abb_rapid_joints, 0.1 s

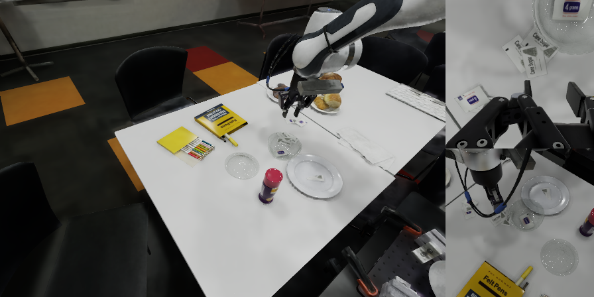R joints -2 33 -9 -108 8 140 9, 625 -112 115, 1 2 -100, 44 90 2, 45. Camera 249 528 618, 53 -45 -72, -59 -80 7
MoveAbsJ [-2.3,32.8,-8.6,-107.8,8.5,140.4,8.6], vmax, fine, tool0;
g_MoveTo 44.7;

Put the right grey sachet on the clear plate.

MoveAbsJ [-5.0,39.9,-5.7,-104.4,5.4,144.2,-5.2], vmax, fine, tool0;
g_MoveTo 44.3;
